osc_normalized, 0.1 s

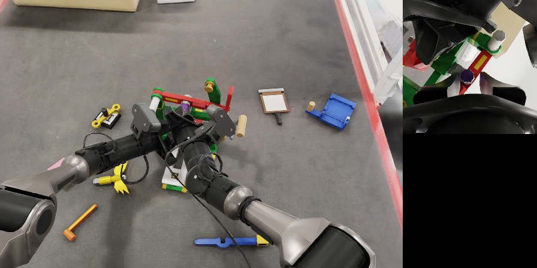R 491 23 174, 90 30 -30, 10 54 84, 28. L 498 31 107, 53 -81 -25, 84 55 1, 28. Camera 22 -23 795, 56 0 -83, 1 -100 0

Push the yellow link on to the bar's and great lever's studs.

[-0.004, 0.005, 0.004, 0.000, 0.000, 0.000, 0.05, -0.021, 0.022, 0.029, -0.007, -0.005, -0.002, 0.35]
